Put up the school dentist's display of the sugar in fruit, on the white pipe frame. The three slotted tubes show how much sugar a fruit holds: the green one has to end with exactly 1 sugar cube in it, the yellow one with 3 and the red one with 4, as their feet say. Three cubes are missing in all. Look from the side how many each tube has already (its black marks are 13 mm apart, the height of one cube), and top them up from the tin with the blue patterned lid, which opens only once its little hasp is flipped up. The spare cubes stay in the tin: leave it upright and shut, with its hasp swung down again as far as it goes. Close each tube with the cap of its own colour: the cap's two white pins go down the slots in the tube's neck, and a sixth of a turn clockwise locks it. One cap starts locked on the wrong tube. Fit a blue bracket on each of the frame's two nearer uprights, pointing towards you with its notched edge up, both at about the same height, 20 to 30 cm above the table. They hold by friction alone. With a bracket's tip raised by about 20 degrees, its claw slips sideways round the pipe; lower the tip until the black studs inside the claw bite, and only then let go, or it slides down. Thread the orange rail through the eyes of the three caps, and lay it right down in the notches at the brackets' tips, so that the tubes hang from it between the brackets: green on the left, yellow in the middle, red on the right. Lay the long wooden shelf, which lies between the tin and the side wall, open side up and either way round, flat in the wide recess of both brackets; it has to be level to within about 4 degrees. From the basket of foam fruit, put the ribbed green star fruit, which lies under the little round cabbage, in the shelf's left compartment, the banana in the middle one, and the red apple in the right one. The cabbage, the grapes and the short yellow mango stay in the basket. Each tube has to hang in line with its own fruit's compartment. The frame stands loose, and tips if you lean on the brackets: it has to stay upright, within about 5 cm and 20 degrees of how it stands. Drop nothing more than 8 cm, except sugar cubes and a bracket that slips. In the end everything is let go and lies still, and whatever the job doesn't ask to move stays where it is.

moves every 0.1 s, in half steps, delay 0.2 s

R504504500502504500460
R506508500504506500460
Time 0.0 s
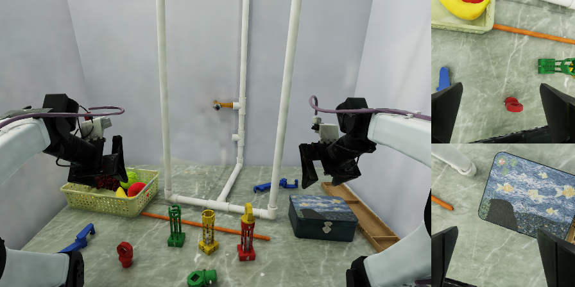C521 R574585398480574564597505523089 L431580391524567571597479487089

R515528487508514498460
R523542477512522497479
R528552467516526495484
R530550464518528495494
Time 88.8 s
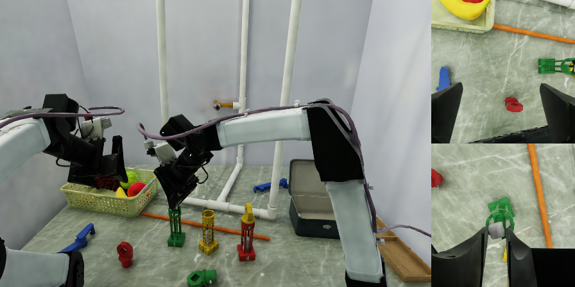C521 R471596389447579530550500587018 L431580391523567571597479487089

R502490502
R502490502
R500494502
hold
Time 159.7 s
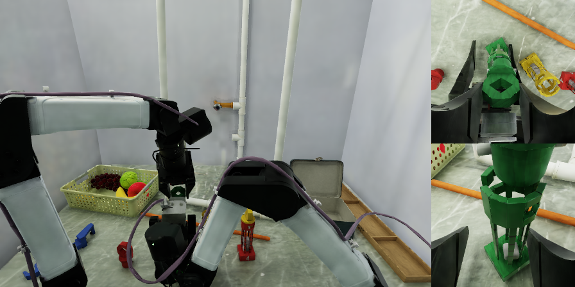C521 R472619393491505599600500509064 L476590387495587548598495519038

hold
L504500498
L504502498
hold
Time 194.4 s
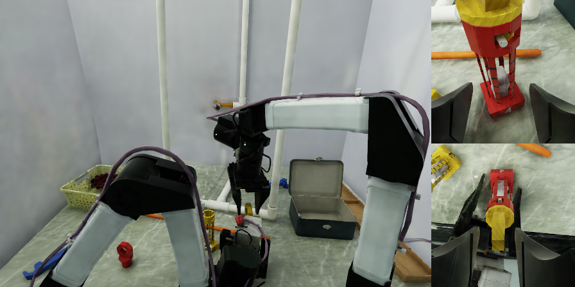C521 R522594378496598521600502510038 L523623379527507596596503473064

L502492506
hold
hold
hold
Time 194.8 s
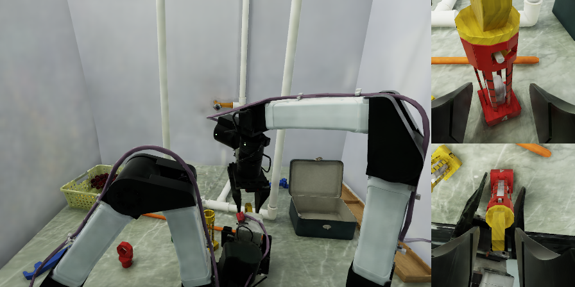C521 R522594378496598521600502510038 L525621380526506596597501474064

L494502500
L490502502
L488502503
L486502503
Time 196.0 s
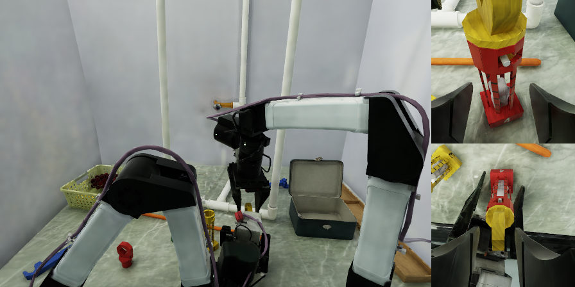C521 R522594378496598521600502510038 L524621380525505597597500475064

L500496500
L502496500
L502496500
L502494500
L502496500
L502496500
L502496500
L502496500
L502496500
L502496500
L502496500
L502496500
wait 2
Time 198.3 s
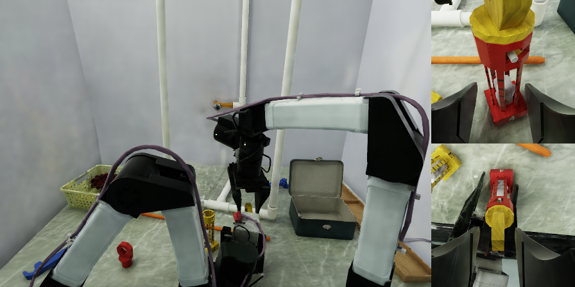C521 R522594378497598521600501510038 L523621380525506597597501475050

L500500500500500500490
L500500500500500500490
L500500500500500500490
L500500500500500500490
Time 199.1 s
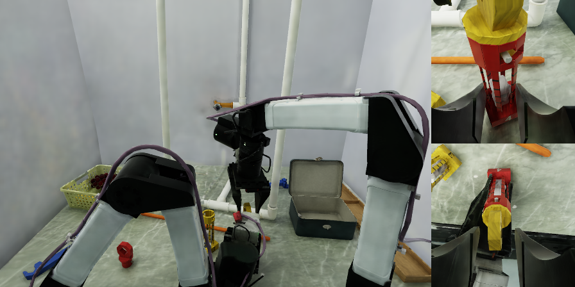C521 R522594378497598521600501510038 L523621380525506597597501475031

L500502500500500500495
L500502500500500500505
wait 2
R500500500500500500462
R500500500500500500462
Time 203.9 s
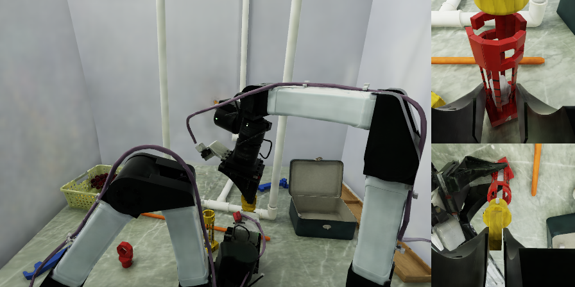C521 R521585377481598506533501595011 L523621381525506597597501475031

R498496502
hold
hold
L500500500500500500534
L498500500500500500534
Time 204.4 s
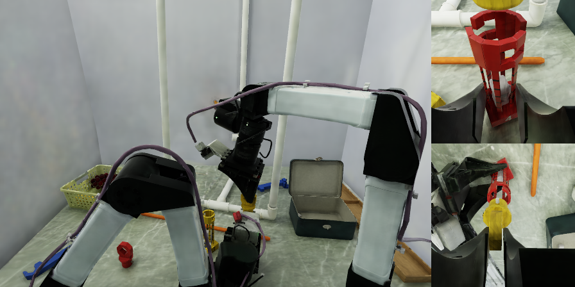C521 R521585377480598506533501595011 L523621381525506597597501475031

L498500500500500500527
hold
hold
hold
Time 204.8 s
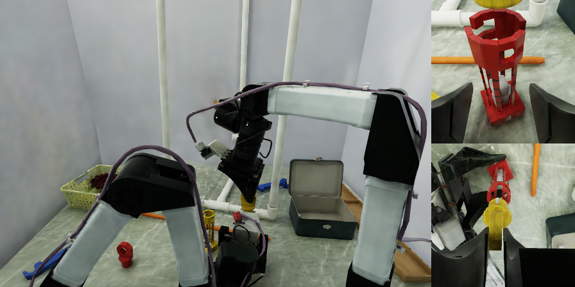C521 R521585377480598506533501595011 L523621381525506597597501475064

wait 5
R492496500500492500490 L498492498498500502500
R486494499500486500490 L498486494
R466490500500470500490 L495486480498506502500
R452492498498458498490 L492480468496508498500
R446494495494446498490 L492480456496512496500
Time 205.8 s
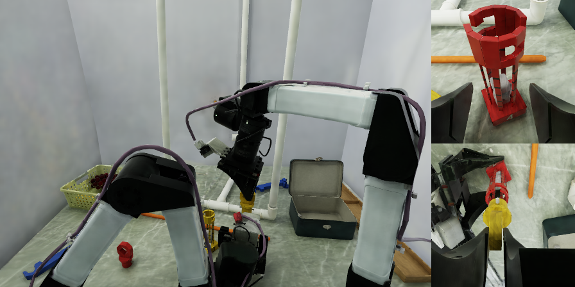C521 R520583378479598507530500596011 L522622380525506597597503475064

R447496491490442496490 L493482448494514496500
R444494493488442497490 L491488448494512496500
R436488497490442494490 L486494451492510498500
R428492498492446494490 L460496464490500496500
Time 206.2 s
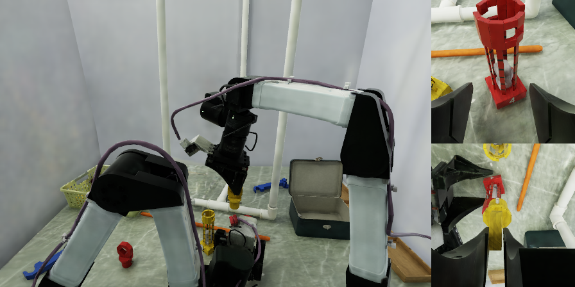C521 R512581381478598504508498600012 L520621375530508595595503469064

R428496496494452494490 L431496477488492497500
R455504488492466494490 L435494491492488494500
R475508483492476494490 L428490502496482494500
R493510480490486494490 L428492506500480496500
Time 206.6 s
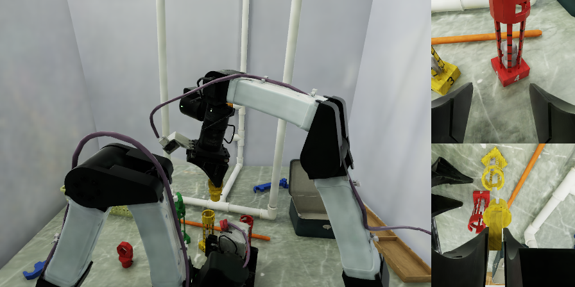C521 R497578385478598500481496598012 L513621369532513594595501467064

R491508482492490498490 L420492508500480500500
R487508483492492498490 L436486507502482498500
R491510482492494498490 L446488509504486496500
R491510482492494498490 L452494510506490498500
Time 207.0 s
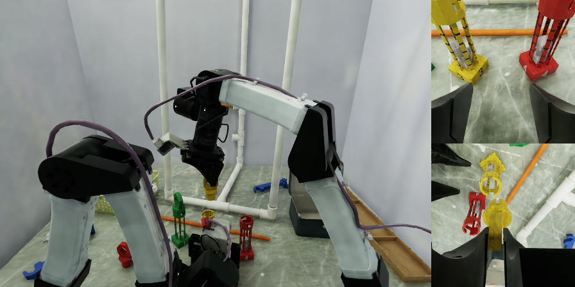C521 R497578385479598499477496597012 L504620370525513596597499475064

R495510480490496498490 L452498510508492498500
R495510482490496498490 L467488512508492494500
R495510482490496498490 L482482509506494492500
R495510484492496498490 L486488509504494496500
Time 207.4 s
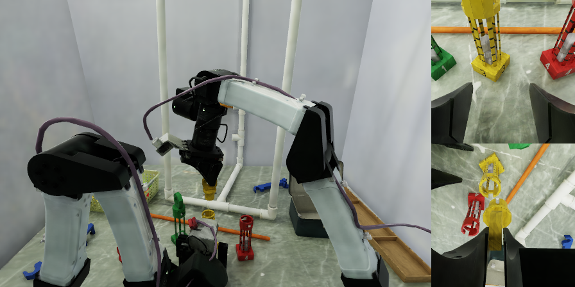C521 R496579385479598498476497597012 L497621371523512597597500477064

R497506486 L484496509504494500500
R500502492 L481502511504494504500
L479506513504494506500
L483506511504494506500
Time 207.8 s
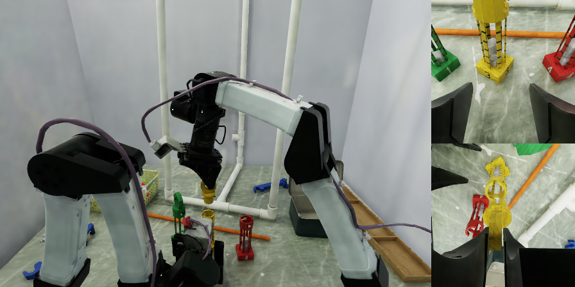C521 R495580383480598495474500597012 L496620371523510597597498477064

L488502509502494504500
L492498506
L492498506
L492498506
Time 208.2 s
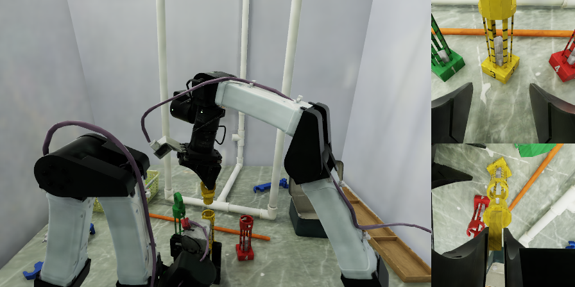C521 R495580383480598494474500597012 L494621372522510597597500478064

L492498506
L494498504
L496496502
L500496500
L502494500
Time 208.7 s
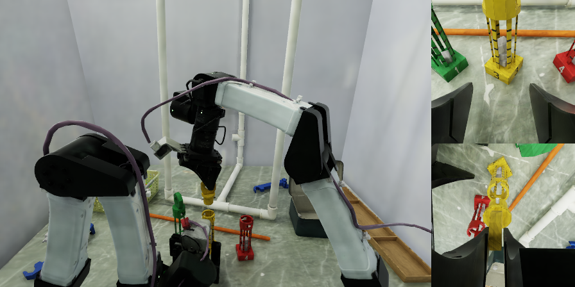C521 R496580383480598494474501596012 L493621373520510597598502479064

L506494500
L506492500
L506494500
L506496500
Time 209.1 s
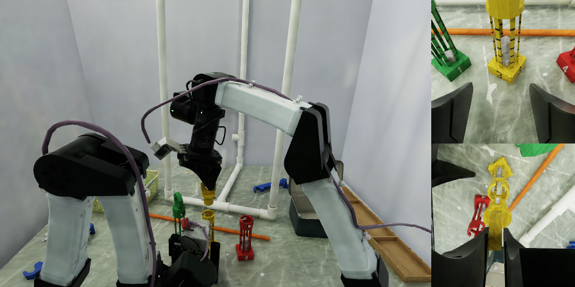C521 R496580383480598494474501596012 L493621373520510598598503480064

L506498500
L504498500
L504498500
hold
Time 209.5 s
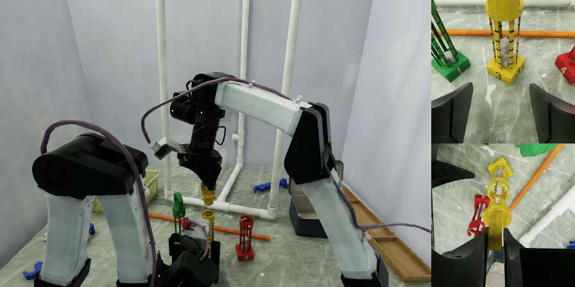C521 R496580383480598494474501596012 L493621373520510598598502480064

hold
R500502500502500504490 L504498504
R500508500504500506490 L506496510502500498500
R500514500506500510490 L509498518502498498500
R494510504513498515490 L511502523502496500500
R490504508513498517490 L509508528502496504500
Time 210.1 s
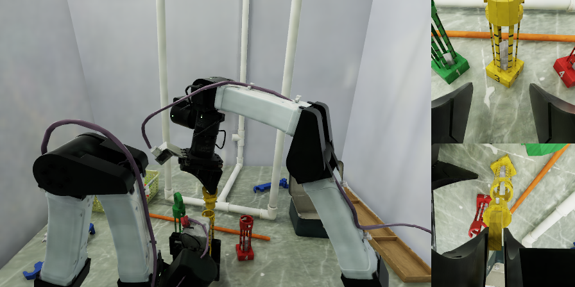C521 R497584382483598492474504596012 L494619374519508598598499481064

R485502513513498517490 L511508529502496504500
R481500517511500515490 L513510527
R483502513509500512490 L515510527500500506500
R485496511506500510490 L517510525500500506500
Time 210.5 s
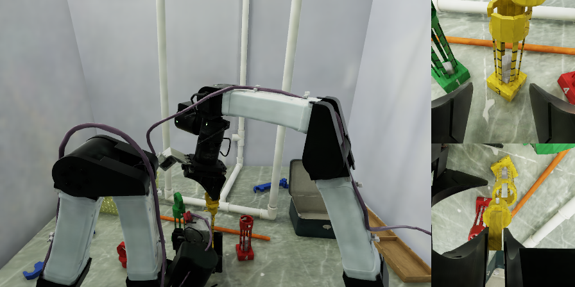C521 R498587381479598494473500596012 L494620379512507599599498488064

R488488509506500510490 L519510523
R490488508506500508490 L515514515500504506500
R492488504504500506490 L513516513500506508500
R492488504504500506490 L513514513500506506500
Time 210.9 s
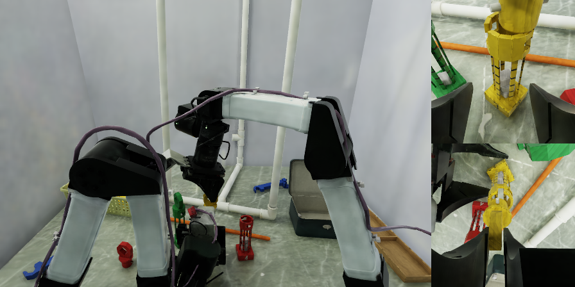C521 R497588382478597495473498596012 L495619383508506600600498492064

R494488504504500506490 L515512515500504506500
R496490504504500504490 L515510511498506504500
R498492502 L514514509498506506500
L512516509498506508500
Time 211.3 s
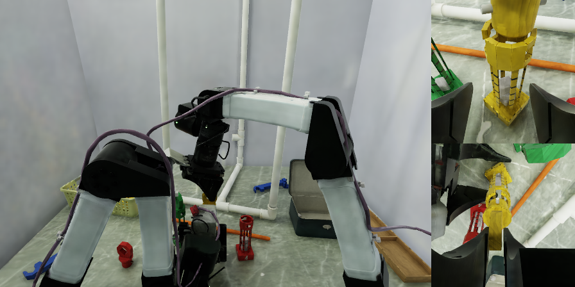C521 R496587383476597497473496596012 L496619386506505600600498494064

L512518505498506508500
L510518502498508508500
L510516498498508508500
L508516498498508506500
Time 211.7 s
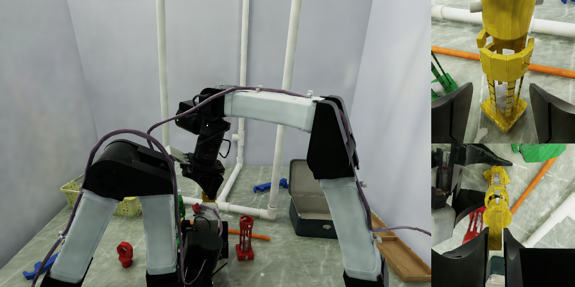C521 R496587383475597497473496596012 L496619387505505600600498496064

L508516498498508506500
L508516498498508506500
L508514498498508506500
L506508498498506504500
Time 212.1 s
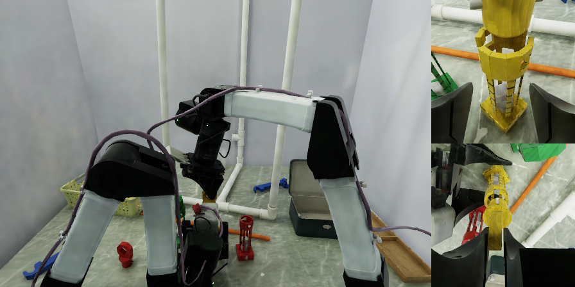C521 R496587383475597498473495596012 L496620387505505600600499495064

L504502498
hold
hold
hold
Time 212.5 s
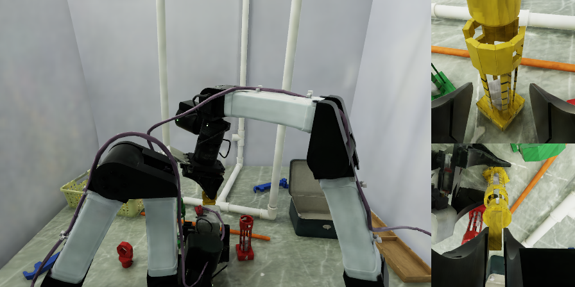C521 R496587383475597498473495596012 L497621387508506599600500492064

hold
R500500500498500502490
R500500498496500506490
R500500498494500508490
R500500494494500510490
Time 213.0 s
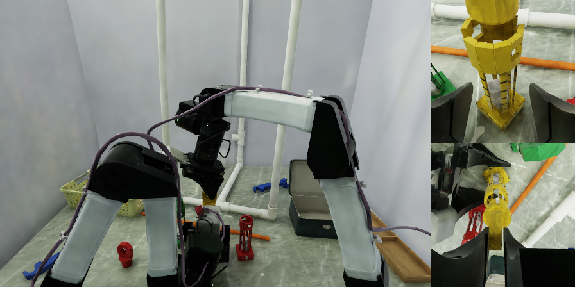C521 R496587383475597498473495596012 L497622387508506599600502492064

R502498494494500508490
R502494496496500508490
R498490496496500508490 L500496500
R498492496496500508490 L500496500
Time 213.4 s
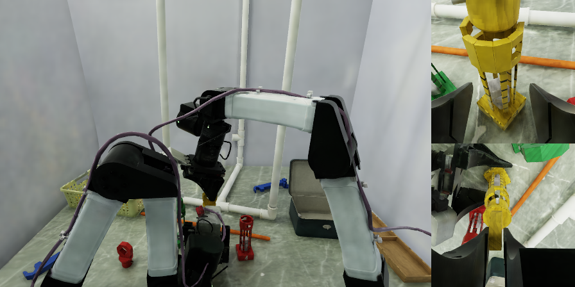C521 R496588383475597497473496596012 L497622387508506599600502492064

R500494496496502506490
R500496496
hold
hold
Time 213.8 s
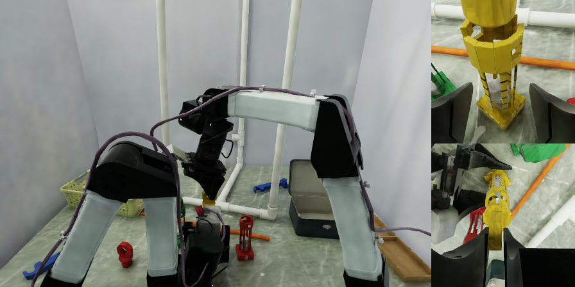C521 R496586382471596496473496596012 L497622387508506599600501492064

hold
hold
R502504500
hold
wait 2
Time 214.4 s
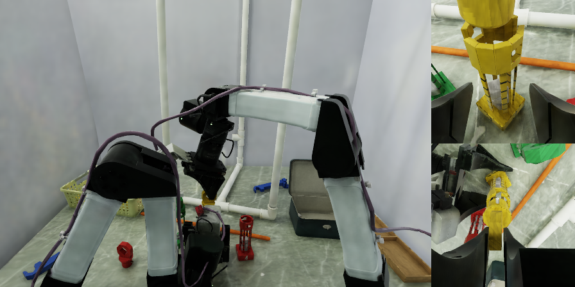C521 R496587382471596495473497596012 L497621387508506599600501492064

hold
hold
R502500502
R502500504500504500490
R502500504
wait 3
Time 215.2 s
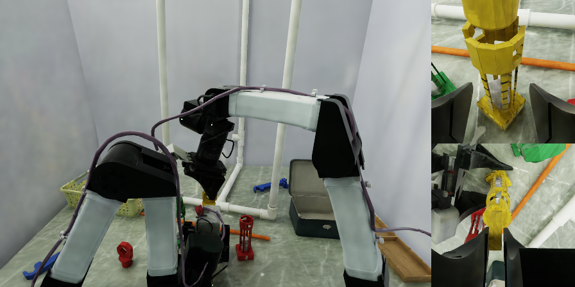C521 R496587382471596495474497597012 L497621387508506600600501492064

hold
R502504500500502498490
R502506500500504498490
R502510502
R500514502500502496490
R498514504500502494490
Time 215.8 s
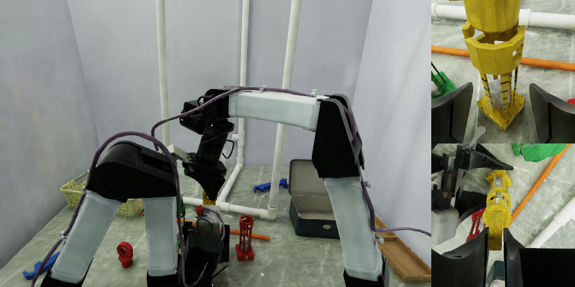C521 R496587382471596495476498597012 L497621387508506600600501492064

R498516504498500494490
R496520504498500494490
R496526506498500492490
R496530506496500490490
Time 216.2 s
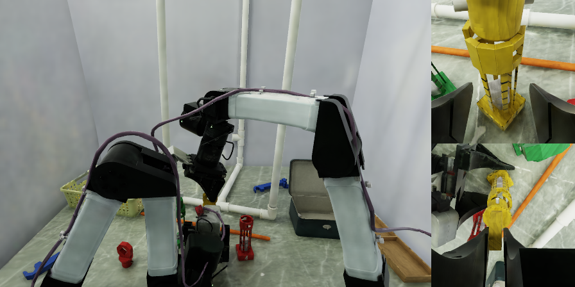C521 R497588382472596495476498597012 L497621387508506600600501492064

R496536506496500490490
R496538506495500488490
R496536506495500488490
R496536504496500490490
R496534504496500490490
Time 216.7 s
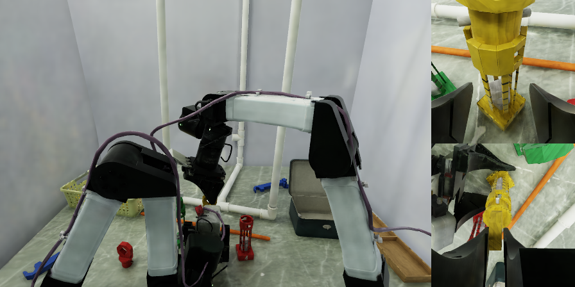C521 R496590382473596493476500597012 L497621387508506600600501492064

R498528504496500492490
R498526504498500492490
R500524504498500492490
R500524504498500492490
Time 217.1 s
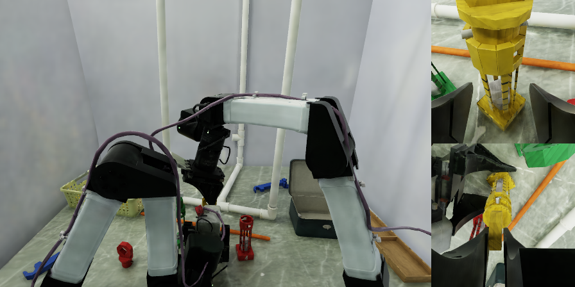C521 R496592383474596493476501597012 L497621387508506600600501492064

R500524502498500492490
R500524502498500492490
R500522502498500492490
R500512502
R502504500
hold
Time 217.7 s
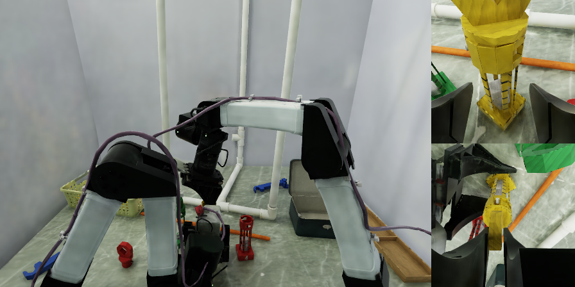C521 R496594383476597492477503597012 L497621387508506600600501492064

hold
hold
hold
R500500500
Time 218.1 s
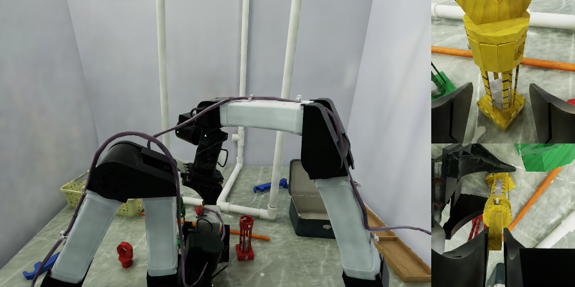C521 R496594383477597492477503597012 L497621387508506600600501492064

hold
hold
hold
hold
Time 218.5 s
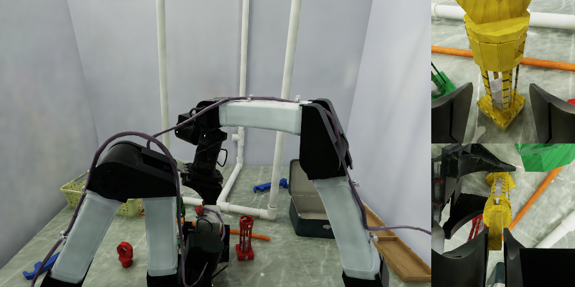C521 R496594383478597492477503597012 L497621387508506600600501492064

L500500500500500500495
L500500500500500500495
L500500500500500500490
L500500500500500500490
L500500500500500500490
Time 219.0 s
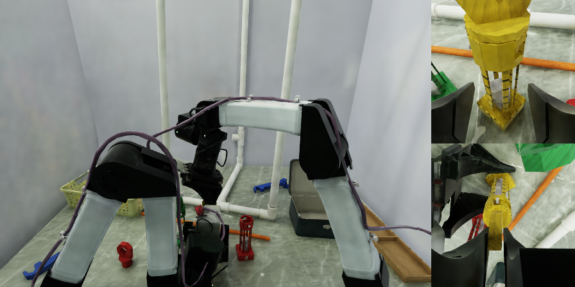C521 R496594383478597492477503597012 L497621387508506600600501492059

L500500500500500500490
L498500500500500500490
L500500500500500500490
L500500500500500500490
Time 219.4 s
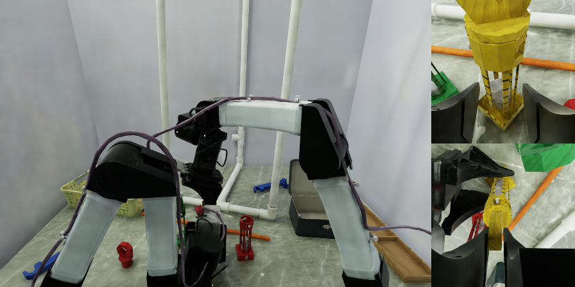C521 R496594383478597492477503597012 L497621387508506600600501492043

L500500500500500500490
L498500500500500500490
L500500500500500500490
L500500500500500500490
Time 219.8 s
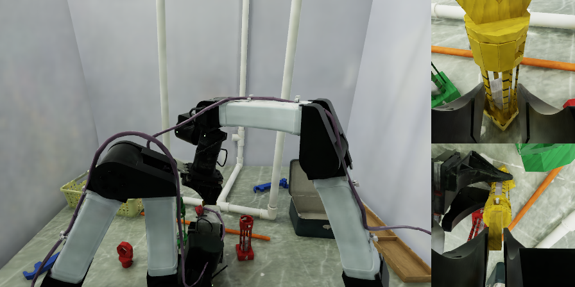C521 R496594383478597492477503597012 L497621387508506600600501492033

L500500500500500500495
L500500500500500500495
L500500500500500500495
L500500500500500500505
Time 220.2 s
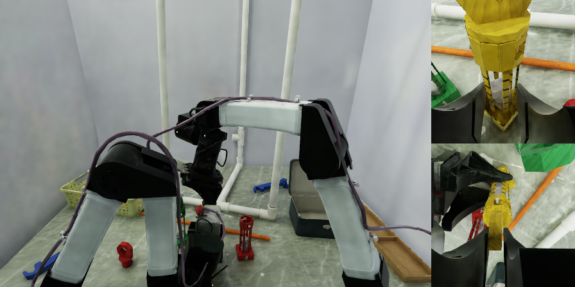C521 R496594383478597492477503597012 L497621387508506600600501492032

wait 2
R500500498504504504490
R502500498506508506490
R502500498506524506490
R504500502504538504490
R504500502502552502490
R504502502502558502490
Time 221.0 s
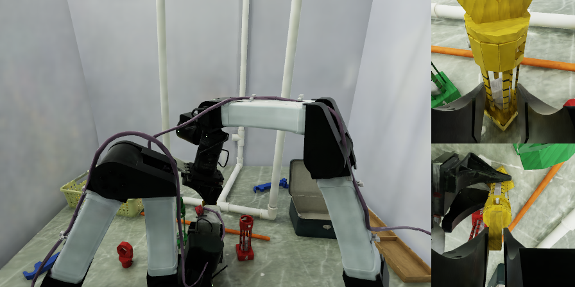C521 R496594383475597495483501599012 L497621387508506600600501492032

R504502502502562500490
R504502502502564500490
R504502502502564500490
R504502502502564500490
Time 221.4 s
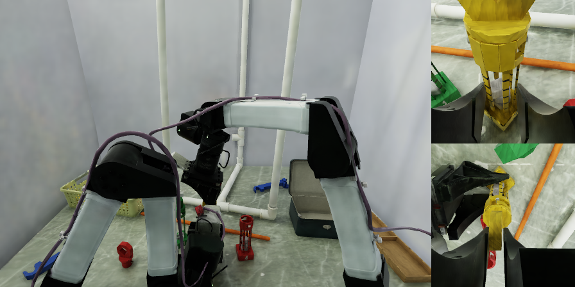C521 R496594384475597500508502600012 L497621387508506600600501492032

R504502502504564500490
R504502500504564500490
R504502500504566500490
R504502502504566500490
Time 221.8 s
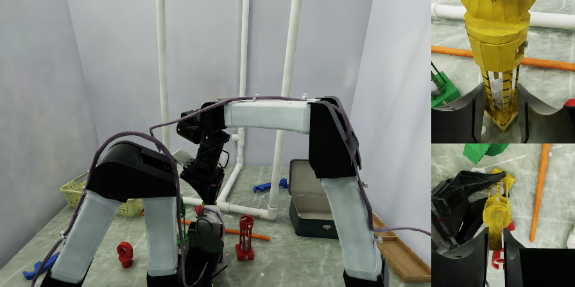C521 R496594384476597506532503595012 L497621387508506600600501492032

R504502502502566500490
R506502500502566500490
R506502500504566500490
R506502500504566500490
